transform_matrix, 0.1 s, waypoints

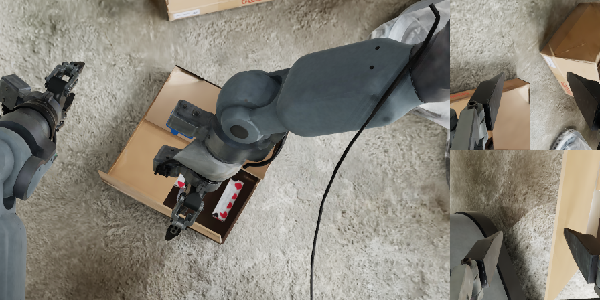R 242 107 194, -42 47 -78, 72 -35 -60, 62. L 498 232 243, 58 -26 -78, 63 -47 62, 61. Camera 136 38 1331, 19 -3 -98, -15 -99 0
right matrix: 0.558 0.717 -0.417 0.242 0.807 -0.354 0.473 0.107 0.192 -0.600 -0.777 0.194; gripper: 0.062
left matrix: 0.525 0.627 0.576 0.498 0.844 -0.470 -0.257 0.232 0.110 0.621 -0.776 0.243; gripper: 0.061

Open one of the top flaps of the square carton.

right matrix: 0.535 0.721 -0.439 0.202 0.825 -0.336 0.454 0.134 0.180 -0.606 -0.775 0.185; gripper: 0.060
left matrix: 0.527 0.626 0.575 0.498 0.842 -0.474 -0.256 0.232 0.112 0.619 -0.777 0.242; gripper: 0.060
